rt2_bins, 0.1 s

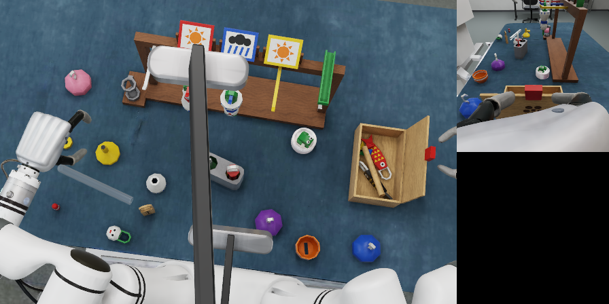R 351 -419 196, 3 92 -40, 100 -3 0, 50, tips -3 87 134, -15 129 153, -14 79 81, -30 80 71, -46 83 61. L 296 328 240, 33 -59 -73, 87 -11 48, 54, tips 2 82 134, 19 131 150, 18 80 81, 34 81 71, 54 79 71. Camera -4 -1 1354, 26 3 -97, 11 -99 0

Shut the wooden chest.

0 128 131 127 128 128 128 133 128 128 128 128 128 128 128 128 128 128 128 128 128 128 128 128 128 128 128 128 128 93 128 128 128 128 128 128 128 128 128 128 128 128 128 128 128
